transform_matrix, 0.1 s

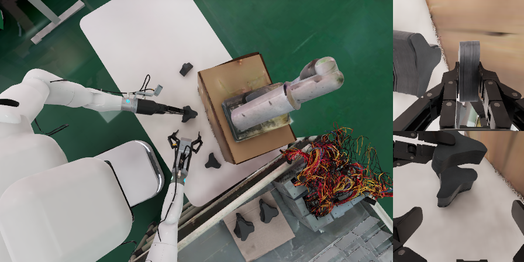R 394 68 89, 46 69 -55, 82 -57 -3, 96. L 416 152 101, 82 -45 -34, 30 -16 94, 19. Camera 390 -27 1220, 3 7 -100, 92 -40 0
right matrix: 0.340 0.821 0.459 0.394 0.440 -0.570 0.694 0.068 0.831 -0.034 -0.555 0.089; gripper: 0.096
left matrix: 0.476 0.305 0.825 0.416 0.879 -0.159 -0.449 0.152 -0.006 0.939 -0.344 0.101; gripper: 0.019

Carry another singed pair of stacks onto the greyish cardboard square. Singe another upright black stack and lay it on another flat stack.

right matrix: 0.340 0.821 0.459 0.394 0.440 -0.570 0.693 0.068 0.831 -0.034 -0.555 0.089; gripper: 0.097
left matrix: 0.477 0.305 0.825 0.415 0.879 -0.159 -0.449 0.153 -0.006 0.939 -0.344 0.098; gripper: 0.000
